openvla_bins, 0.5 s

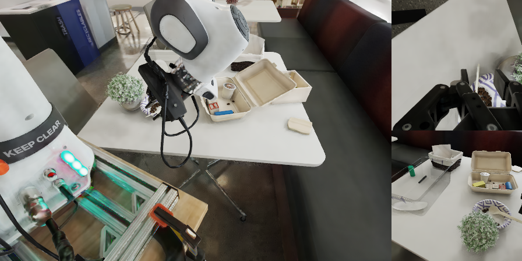R -129 -57 577, -61 40 68, -55 -84 0, 38. Camera 433, -3 -72 -69

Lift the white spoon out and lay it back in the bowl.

118 133 138 130 128 128 111
